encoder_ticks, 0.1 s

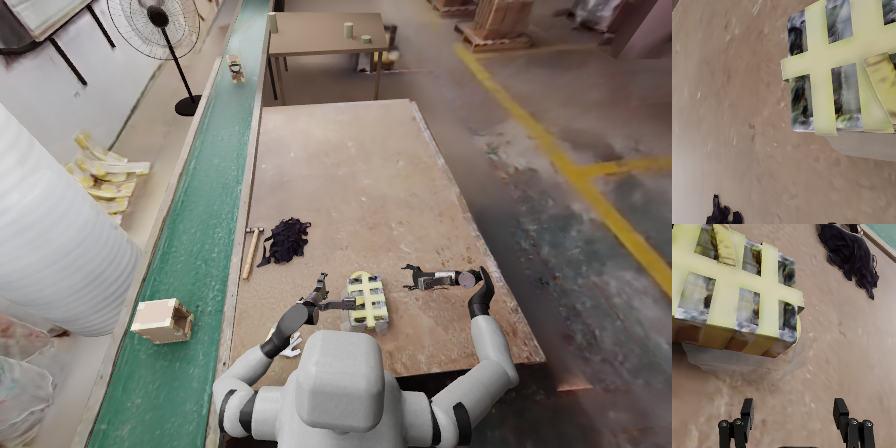R joints 44 50 -43 -55 15 -41 66, 524 -257 145, 28 79 -55, 80 12 58, 69. L joints -16 27 40 -116 58 44 -53, 479 80 145, 76 -20 -62, -65 -10 -76, 70. Camera -58 0 1222, 62 4 -78, 5 -100 -1
2546,2614,1561,1421,2215,1587,2794,69,1864,2355,2507,727,2711,2554,1444,70

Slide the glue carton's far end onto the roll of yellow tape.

2547,2615,1564,1416,2213,1588,2792,70,1866,2357,2506,727,2710,2552,1445,70
